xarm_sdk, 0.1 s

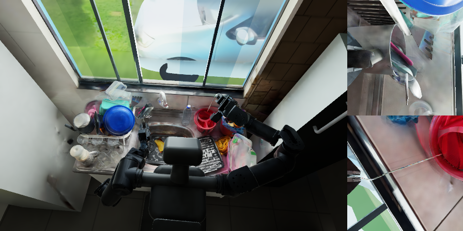R 594 -237 416, 84 12 -53, 18 86 48, 4. L 468 266 170, 97 17 -16, 17 -99 0, 23. Camera -182 21 1385, 53 2 -85, 7 -100 1
right.set_servo_cartesian([593.7, -236.7, 416.0, 137.7, 44.2, 135.5])
right.set_gripper_position(30)
left.set_servo_cartesian([468.5, 265.7, 170.1, 179.6, -81.0, 10.3])
left.set_gripper_position(185)

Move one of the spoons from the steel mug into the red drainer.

right.set_servo_cartesian([598.1, -242.0, 414.9, 138.7, 44.7, 135.7])
right.set_gripper_position(0)
left.set_servo_cartesian([468.6, 265.7, 170.1, 179.1, -81.0, 10.6])
left.set_gripper_position(131)
